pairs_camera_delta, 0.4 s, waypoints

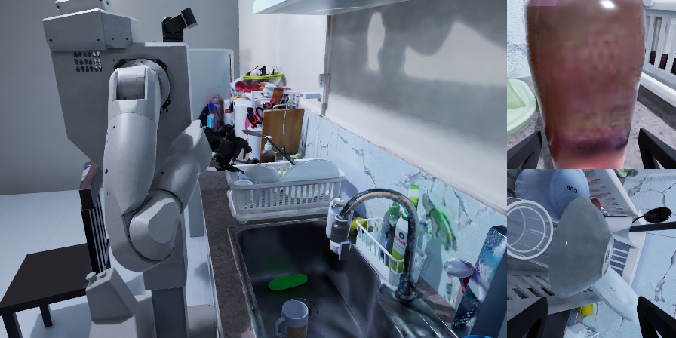R -32 -30 1199, 62 36 70, 45 -89 7, 72. L 48 10 1586, 95 20 -25, -30 33 -89, 78. Camera 826, 0 -94 -34

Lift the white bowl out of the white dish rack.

R: position x=+14 y=+34 z=+25 rotation rx=-2.2 ry=-1.2 rz=-4.8 grip=-10 | L: position x=-46 y=-10 z=+11 rotation rx=+1.1 ry=+0.1 rz=+0.1 grip=+2
